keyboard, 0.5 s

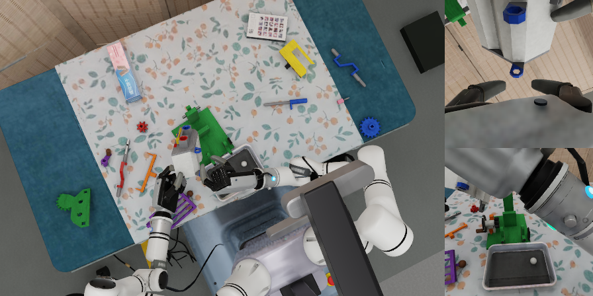R -38 1071 78, -71 12 69, -65 -51 -57, 30, tips -11 71 130, -10 124 137, -17 87 82, -34 86 77, -53 91 74. L -116 1120 55, 62 -45 64, -29 63 72, 3, tips -5 80 130, -3 110 136, 7 85 85, 25 87 81, 44 93 78. Camera 1385, 0 99 11, 100 0 0

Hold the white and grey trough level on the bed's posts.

R> s4 i3 l2 z8 L> x3
